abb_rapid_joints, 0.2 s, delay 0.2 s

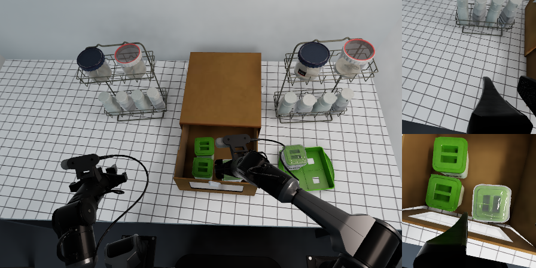R joints 54 95 -79 -10 57 47, 265 -8 164, 32 16 -94, 19 -98 -10, 87. L joints 20 41 -45 -8 55 10, 199 359 254, 68 19 -71, 27 -96 -1, 35. Camera 1 7 915, 44 12 -89, 10 -99 -9
T_ROB_R: MoveAbsJ [53.6,94.6,-78.6,-10.5,57.5,47.4], vmax, fine, tool0;
T_ROB_R: g_MoveTo 87.4;
T_ROB_L: MoveAbsJ [19.9,40.6,-44.8,-8.1,55.3,9.6], vmax, fine, tool0;
T_ROB_L: g_MoveTo 35.1;

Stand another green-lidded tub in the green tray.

T_ROB_R: MoveAbsJ [54.3,95.8,-80.2,-10.1,58.7,49.4], vmax, fine, tool0;
T_ROB_R: g_MoveTo 88.2;
T_ROB_L: g_MoveTo 34.5;
